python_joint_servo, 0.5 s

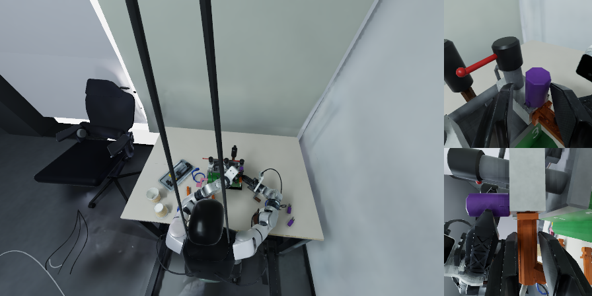R joints -56 -47 4 54 84 75 50, 364 -133 184, 49 87 9, 22 -2 -98, 17. L joints -71 11 -35 4 -40 42 17, 387 -121 226, 76 -64 -14, -65 -74 -17, 32. Camera -124 -46 1026, 63 4 -77, 9 -100 2
right.servo_j([-0.975, -0.823, 0.066, 0.940, 1.475, 1.304, 0.878])
right.gripper.move(0.017)
left.servo_j([-1.238, 0.200, -0.618, 0.067, -0.705, 0.730, 0.302])
left.gripper.move(0.032)

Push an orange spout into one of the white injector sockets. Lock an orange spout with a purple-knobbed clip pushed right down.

right.servo_j([-0.979, -0.825, 0.076, 0.950, 1.466, 1.309, 0.903])
right.gripper.move(0.030)
left.servo_j([-1.220, 0.224, -0.604, -0.009, -0.727, 0.768, 0.322])
left.gripper.move(0.034)
